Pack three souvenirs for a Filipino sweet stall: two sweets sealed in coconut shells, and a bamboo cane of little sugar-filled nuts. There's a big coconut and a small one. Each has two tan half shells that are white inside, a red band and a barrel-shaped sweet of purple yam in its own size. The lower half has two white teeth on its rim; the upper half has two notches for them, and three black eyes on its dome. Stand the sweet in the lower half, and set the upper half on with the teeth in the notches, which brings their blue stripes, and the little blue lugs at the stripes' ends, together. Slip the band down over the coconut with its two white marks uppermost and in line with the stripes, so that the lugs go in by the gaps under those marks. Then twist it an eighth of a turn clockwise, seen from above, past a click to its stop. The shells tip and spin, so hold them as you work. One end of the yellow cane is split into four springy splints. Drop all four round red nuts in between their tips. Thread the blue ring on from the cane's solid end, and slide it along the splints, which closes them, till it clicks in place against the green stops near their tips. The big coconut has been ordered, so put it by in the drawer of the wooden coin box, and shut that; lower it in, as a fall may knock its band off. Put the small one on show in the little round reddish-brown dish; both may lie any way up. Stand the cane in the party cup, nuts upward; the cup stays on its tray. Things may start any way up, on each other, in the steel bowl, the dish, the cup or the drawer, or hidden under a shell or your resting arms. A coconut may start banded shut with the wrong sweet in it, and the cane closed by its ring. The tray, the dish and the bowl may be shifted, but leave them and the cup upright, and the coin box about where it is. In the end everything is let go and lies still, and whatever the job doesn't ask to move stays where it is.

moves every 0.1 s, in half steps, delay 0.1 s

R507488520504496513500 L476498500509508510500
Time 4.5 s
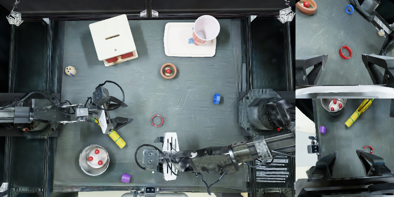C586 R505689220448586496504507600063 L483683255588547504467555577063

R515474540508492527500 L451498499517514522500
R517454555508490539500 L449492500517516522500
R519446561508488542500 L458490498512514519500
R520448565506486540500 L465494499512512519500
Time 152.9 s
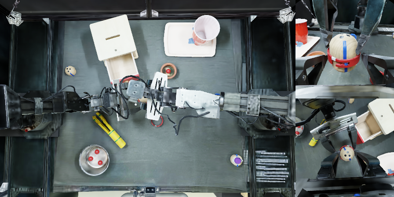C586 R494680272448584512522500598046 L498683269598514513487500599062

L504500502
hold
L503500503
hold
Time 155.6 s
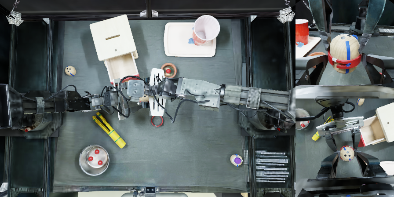C586 R494680272446584500503502600046 L498683271598513514486501599057

R502504496501494499490
R502502496501494499490 L500502494
R502502496 L500502497
hold
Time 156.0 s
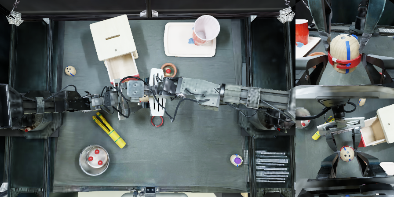C586 R494679272446584499501501600046 L498683270598513513487501599057

hold
hold
hold
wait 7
R500500500500504500490 L500498500500500500514
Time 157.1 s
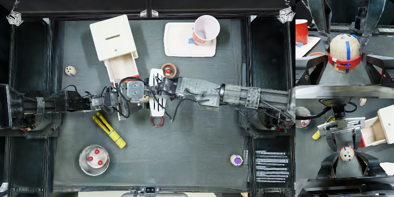C586 R494680272446584499500501600046 L498683270598513513487501599057

R501502501500506500490 L500500500500500500506
R500498503500506500490 L500498500500500500505
R500500506499508501490
R500498506497506503490 L490500504
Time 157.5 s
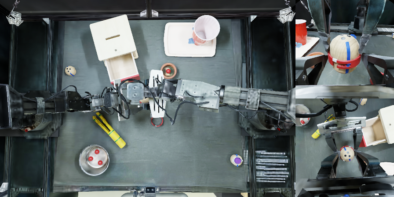C586 R494680271447585500500499600046 L498684269598513512488500599061

R500496506497506503490 L481498503
R498498504497506503490 L473498500
R498498504499506501490 L467496500
R500498506 L465494499
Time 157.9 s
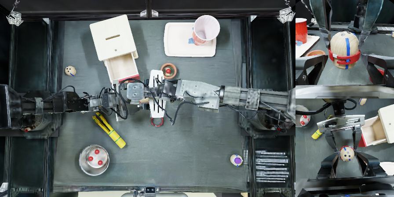C586 R494680271447585501502500600046 L495684269598514512488500599061

R500498506 L465494499
L469494501
L473494500
L477496502
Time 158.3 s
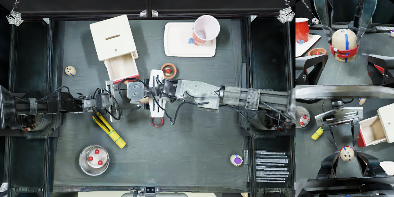C586 R494680272447585501502500600046 L490684268598513512488500599061

L477498499
L479496500
L479498500
L483498502
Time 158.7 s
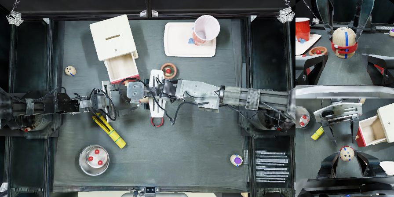C586 R494680272447585501502500600046 L487684268598513512488500599061

L487496501
L491498502
L494498503
L494498503
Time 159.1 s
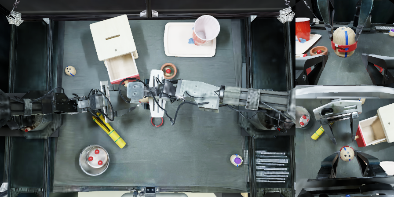C586 R494680272447585501502500600046 L486683268598513512488500599061

L494500503
L497498503
hold
hold
hold
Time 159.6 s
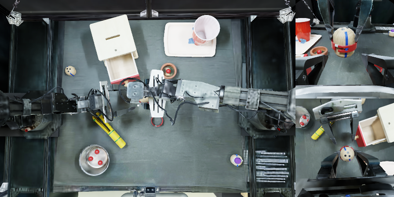C586 R494680272447585501502500600046 L486683268598513512488500599062

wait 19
R492488515499514501490 L469500495503496516500
R483478529497530500490 L440498492508494530500
R484480525500524500490 L450500489507498526500
R483482523503520497490 L445504487501500526500
R483480526501524499490 L433506488501500531500
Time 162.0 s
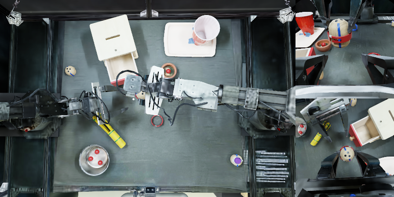C586 R492677276448585508519502598046 L477682267595527516485495599062

R484482525501524499490 L433504485500500530500
R483480523501524499490 L430506482496504528500
R480480523501524499490 L425506482491504529500
R480482520501524499490 L424506484490504528500
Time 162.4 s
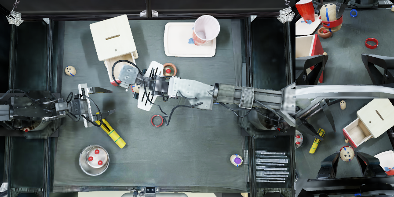C586 R489673281450585517537502593046 L464682265589543515487493599062

R476480524503528497490 L422504479484506527500
R474480528503532497490 L422502476479506527500
R481484517501520499490 L446504484485502522500
R482488519501522499490 L452506492493500525500
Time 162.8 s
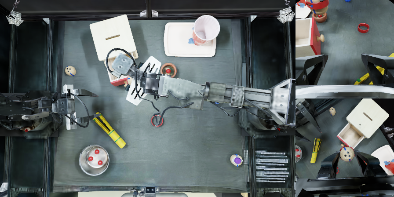C586 R485670287455586526553502584046 L451681261583555506490503599062

R477488526501530499490 L452504494497500530500
R474494534503538497490 L459498496499498535500
R474494537504540499490 L470492497501496540500
R474498537504538499490 L479488495502498544500
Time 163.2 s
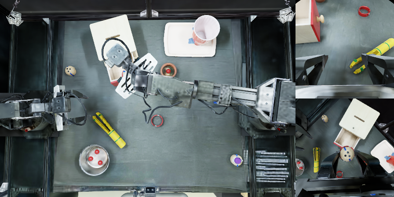C586 R482670293463586536572502569046 L443683260570571506486505599062

R474500534503538497490 L485488492503498546500
R476502533503536497490 L489490494502498544500
R480502529503532497490 L493490493501498537500
R483498526503526500490 L496490496500498530500
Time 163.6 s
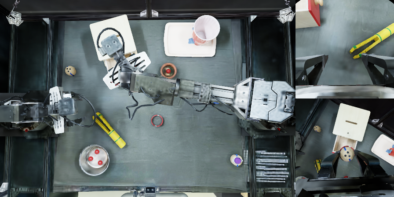C586 R477672299474586543587501550046 L439682259550586507484502599062

R491496516503514500490 L500492497500498518500
R492494512503512500490 L506492497501500510500
R494492514503512500490 L510492499
R493492517503514500490 L510492499
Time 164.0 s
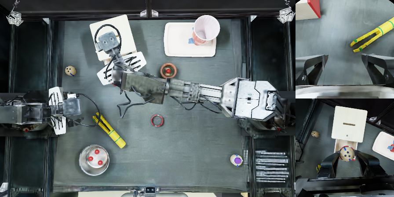C586 R475673301478586545591501542046 L438681258543590507483500599062

R495492518503514500490 L511494501
R495494521504514499490 L510494499
R496492520503514500490 L507494499
R499490514504510502490 L504498502
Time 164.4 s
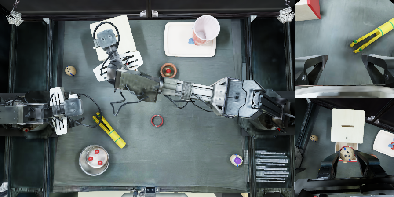C586 R474674303483586547594500534046 L439681258542590507483500599062

R501486507504504502490
R501488504
R501488504
R503488503
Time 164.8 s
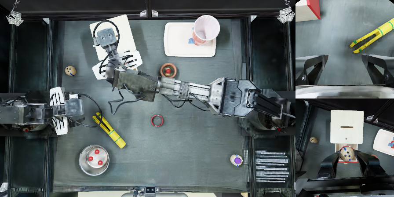C586 R474673304483586548595500532046 L439681258542590507483500599062

R503488503
R500490500
R499494499
R500496500
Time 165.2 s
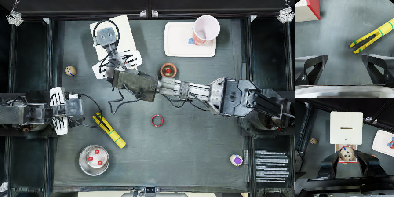C586 R474673304483586549595500532046 L439681258542590507483500599062

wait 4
R501496499
R501496499
hold
R501496501
hold
R501520499497506500490
R500538500496510498490
R501556499496510498490
R500574500495508497490
